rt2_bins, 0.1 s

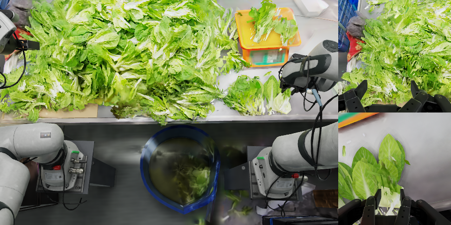R 336 -563 60, -8 2 -100, -22 -97 0, 43. L 344 527 379, 45 -1 -89, -2 -100 1, 89. Camera -152 -13 1193, 31 1 -95, 3 -100 0

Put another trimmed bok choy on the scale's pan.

0 128 128 120 128 128 128 132 128 128 128 128 128 128 0
